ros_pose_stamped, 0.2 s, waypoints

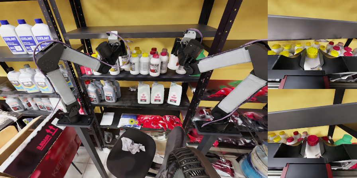R 364 -220 216, 96 -7 28, -4 -99 -9, 47. L 376 149 217, 92 -19 33, -21 -98 4, 48. Camera -416 -8 443, 80 9 -59, 9 -100 -3
right_pose: {position: {x: 0.3645, y: -0.2204, z: 0.2163}, orientation: {x: -0.599, y: 0.051, z: -0.799, w: 0.011}}
right_gripper: {position: 0.0473}
left_pose: {position: {x: 0.3760, y: 0.1489, z: 0.2167}, orientation: {x: 0.577, y: -0.044, z: 0.809, w: 0.101}}
left_gripper: {position: 0.0480}

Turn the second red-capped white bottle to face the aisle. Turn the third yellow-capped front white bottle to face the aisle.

right_pose: {position: {x: 0.3659, y: -0.2136, z: 0.2000}, orientation: {x: -0.611, y: 0.107, z: -0.782, w: -0.068}}
right_gripper: {position: 0.0328}
left_pose: {position: {x: 0.3845, y: 0.1519, z: 0.2094}, orientation: {x: 0.566, y: -0.084, z: 0.806, w: 0.153}}
left_gripper: {position: 0.0328}
